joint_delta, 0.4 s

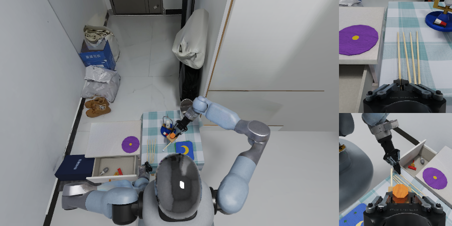R joints 29 52 -69 81 39 14 -71, 434 -9 229, -33 60 -73, 73 65 20, 32. L joints 35 -30 61 -124 -70 -11 -66, 335 187 12, 71 0 -70, 0 -100 1, 3. Camera -81 20 1327, 54 -1 -84, -5 -100 -2

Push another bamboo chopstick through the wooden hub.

R503495500494501500497468 L445597468421406573604497
